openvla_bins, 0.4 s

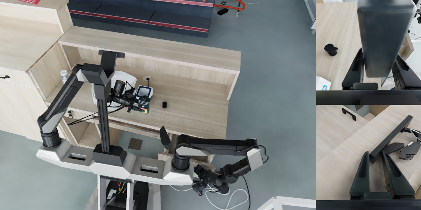R 204 369 1254, -54 -4 84, -65 -61 -45, 19. L -83 14 1261, 93 35 7, -23 74 -63, 36. Camera 1112, 0 -64 -77

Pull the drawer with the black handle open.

125 135 121 126 127 126 0 128 128 128 128 128 128 0
